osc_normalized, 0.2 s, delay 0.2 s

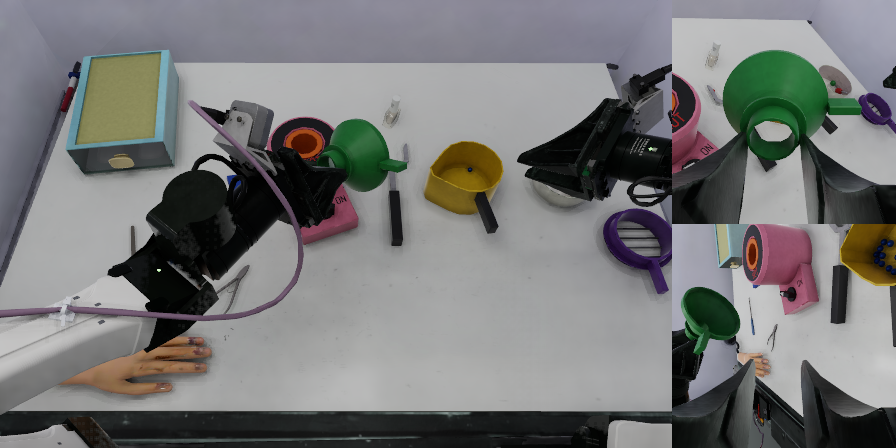R 352 -248 224, 61 68 -41, -1 -51 -86, 30. L 330 25 238, 80 -60 -2, -54 -73 41, 36. Camera -35 16 727, 51 -1 -86, -1 -100 1

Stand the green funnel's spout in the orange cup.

[0.041, 0.127, 0.076, 0.078, 0.144, 0.025, 0.32, 0.043, 0.009, 0.021, -0.089, -0.051, 0.030, 1.00]
